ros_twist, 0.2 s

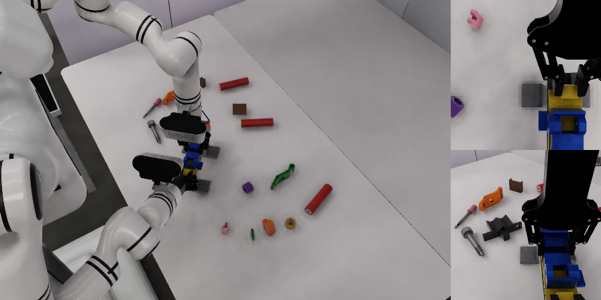R 292 -41 90, 53 57 -62, 73 -68 1, 18. L 347 19 90, 0 0 -100, -73 68 0, 34. Camera 115 -540 935, 29 50 -82, 86 -51 0

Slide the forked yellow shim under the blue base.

right_twist: {linear: {x: 0.011, y: 0.011, z: -0.004}, angular: {x: 0.00, y: 0.00, z: 0.00}}
right_gripper: {position: 0.003}
left_twist: {linear: {x: -0.002, y: -0.001, z: 0.000}, angular: {x: 0.00, y: 0.00, z: 0.00}}
left_gripper: {position: 0.021}
